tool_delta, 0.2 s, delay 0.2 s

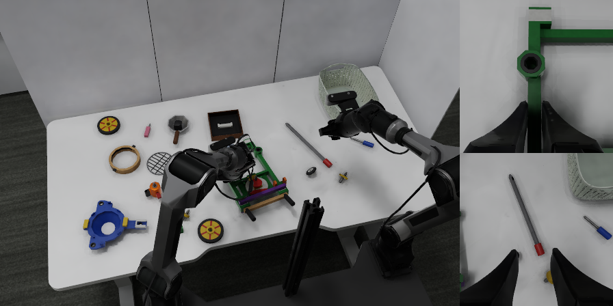R 299 1045 828, -13 86 48, 97 0 26, 31. L -7 1198 777, -17 93 34, 91 1 40, 12. Camera 1231, 0 81 58, 100 0 0

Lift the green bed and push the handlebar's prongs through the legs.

R504501498500501501501 L498503505499501502488
